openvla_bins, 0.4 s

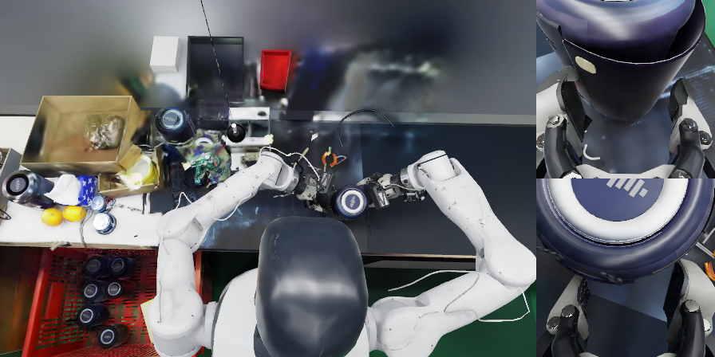R 312 56 1146, -73 33 60, -35 -93 9, 71. L 203 71 1148, 85 39 36, -33 92 -22, 74. Camera 1219, -1 -30 -95

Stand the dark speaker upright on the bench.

125 122 132 111 132 127 146 125 124 134 113 133 127 146
